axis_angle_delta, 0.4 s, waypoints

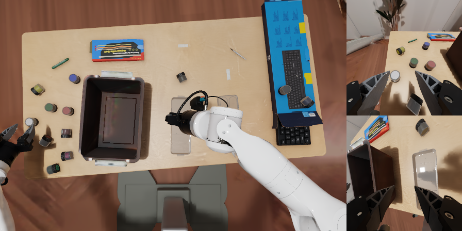R 487 6 130, 14 46 -88, -12 -87 -48, 49. L 473 534 93, 76 -5 -65, -2 -100 5, 55. Camera 444 18 875, 9 -1 -100, 0 -100 1

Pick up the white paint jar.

right position: 2.0 9.2 7.6; rotation: 0.97 -0.03 -0.22 28.9; gripper: 5.0
left position: 0.2 1.1 -1.4; rotation: 0.18 0.92 0.34 13.1; gripper: 5.4
